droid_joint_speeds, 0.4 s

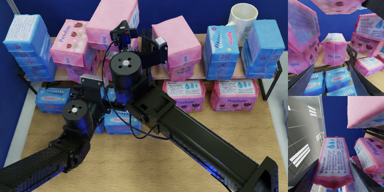R joints 49 128 127 3 42 89, 510 97 368, 99 12 -2, -2 -1 -100, 70. L joints -18 92 47 41 -5 1, 472 166 208, 97 -23 -12, -23 -97 1, 89. Camera 5 -5 859, 54 8 -83, 5 -100 -6

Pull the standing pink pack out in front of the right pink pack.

[0.00, -0.01, -0.02, 0.01, 0.00, 0.00, 0.67, 0.00, 0.00, -0.01, 0.00, 0.00, 0.00, 0.00]
